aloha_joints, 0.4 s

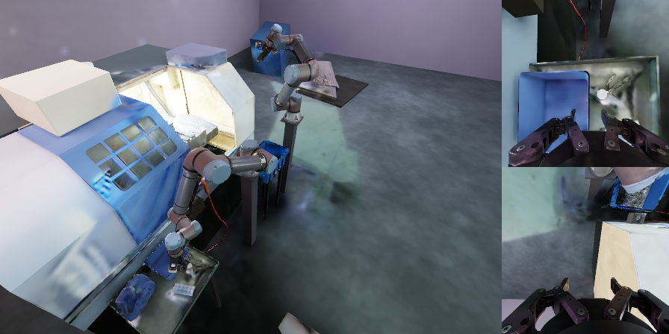R joints 45 -126 111 -95 -70 -42, 378 -444 418, 47 1 -88, -2 100 0, 88. L joints 164 -27 89 -153 -99 -15, 95 1060 -234, 16 0 -99, -99 0 -16, 57. Camera -584 1388 1117, 36 -64 -68, -87 -50 0
[2.868, -0.477, 1.549, -2.675, -1.723, -0.262, 0.65, 0.789, -2.195, 1.936, -1.654, -1.225, -0.733, 1.00]

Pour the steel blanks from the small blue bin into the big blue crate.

[2.889, -0.656, 1.609, -2.553, -1.723, -0.242, 1.00, 0.789, -2.195, 1.936, -1.654, -1.225, -0.733, 1.00]
